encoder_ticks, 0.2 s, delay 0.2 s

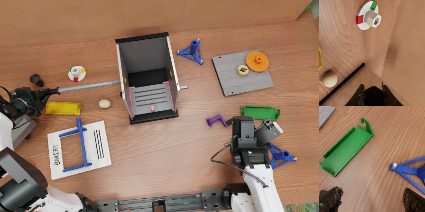R joints -4 53 28 -37 37 49, 204 -367 127, 34 -64 -69, -88 -47 0, 58. L joints 33 106 76 -30 48 -61, 426 379 160, 68 -45 -58, 67 5 74, 18. Camera 54 -9 947, 34 -2 -94, -9 -100 -1
2000,2654,2371,1625,2469,2602,58,2428,3258,2914,1701,2597,1353,18

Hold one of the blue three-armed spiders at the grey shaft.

2002,2868,2380,1617,2610,2911,58,2428,3258,2914,1701,2597,1353,0
